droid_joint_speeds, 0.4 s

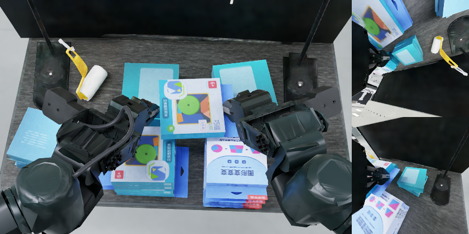R joints -31 -32 57 -101 -135 -31 -51, 534 -69 163, 57 30 -76, -72 -27 -64, 0. L joints -35 41 -67 -104 144 -27 35, 529 83 162, 63 -40 -67, 60 -30 74, 0. Camera 163 29 907, 42 1 -91, 2 -100 0

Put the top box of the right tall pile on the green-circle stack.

[0.09, 0.18, 0.16, -0.19, 0.30, -0.43, -0.16, 1.00, 0.17, 0.35, 0.13, -0.23, 0.06, 0.20, -0.09, 1.00]
